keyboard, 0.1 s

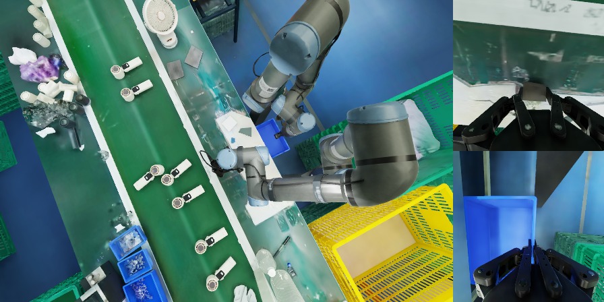R 303 1133 262, -11 99 6, 89 7 45, 4. L 46 1050 110, 15 98 9, -53 0 85, 53. Camera 1071, 0 99 15, 100 0 0

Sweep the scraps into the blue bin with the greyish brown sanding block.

R> x4 L> d5 w3 x40
